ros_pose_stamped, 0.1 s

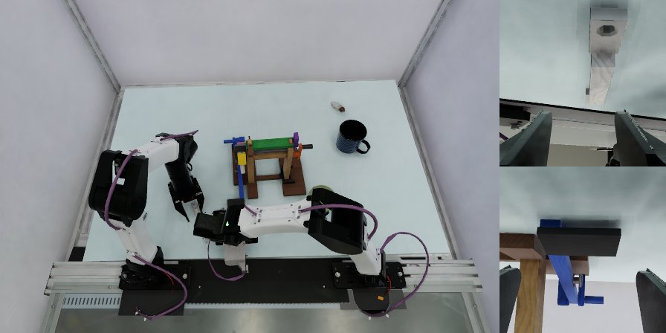R 184 74 44, 46 2 -89, -6 100 -1, 71. L 182 205 39, -35 -11 -93, 39 -92 -4, 38. Camera -185 7 961, 50 2 -87, 0 -100 -3
right_pose: {position: {x: 0.1837, y: 0.0736, z: 0.0436}, orientation: {x: -0.031, y: 0.971, z: 0.003, w: 0.237}}
right_gripper: {position: 0.0707}
left_pose: {position: {x: 0.1818, y: 0.2052, z: 0.0387}, orientation: {x: 0.962, y: 0.201, z: -0.185, w: 0.020}}
left_gripper: {position: 0.0384}

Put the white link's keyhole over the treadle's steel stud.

right_pose: {position: {x: 0.1837, y: 0.0735, z: 0.0434}, orientation: {x: -0.031, y: 0.971, z: 0.003, w: 0.237}}
right_gripper: {position: 0.0715}
left_pose: {position: {x: 0.1873, y: 0.1972, z: 0.0302}, orientation: {x: 0.964, y: 0.201, z: -0.169, w: 0.036}}
